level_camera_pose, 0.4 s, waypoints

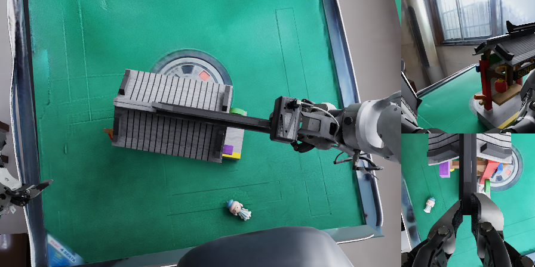R 137 791 155, -70 69 15, 17 -4 98, 9. L -333 831 102, 65 -42 64, 74 13 -67, 120. Camera 1147, 0 98 17, 100 0 0
R534698289430569515517496598009 L417708275565458564574513433120

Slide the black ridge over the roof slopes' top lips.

R526698290430569515516495599000 L417708275565458564574513434120
